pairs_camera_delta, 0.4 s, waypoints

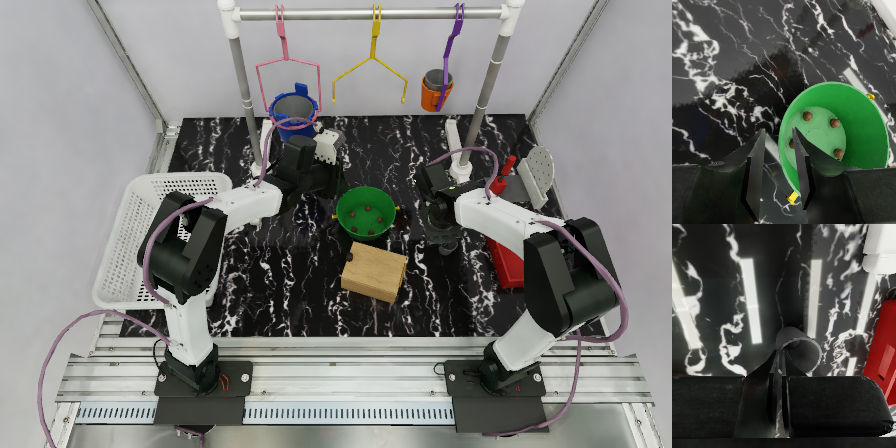R 253 40 903, 19 17 97, 98 -15 -17, 4. L 14 -100 934, 65 -24 72, 75 36 -56, 24. Camera 850, -2 -51 -86

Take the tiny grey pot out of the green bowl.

R: position x=-1 y=-2 z=-1 rotation rx=+0.4 ry=-0.2 rz=+0.2 grip=-4 | L: grip=-1
